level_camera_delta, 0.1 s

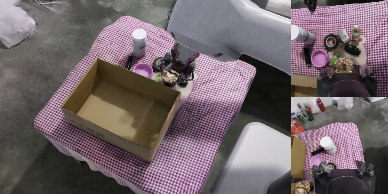R 106 721 720, -55 83 10, 52 25 82, 79. L 80 792 548, -12 96 23, 89 21 -41, 58. Camera 869, 0 86 51, 100 0 0

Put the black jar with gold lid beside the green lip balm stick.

R500498501500500500502 L499520497499511500481
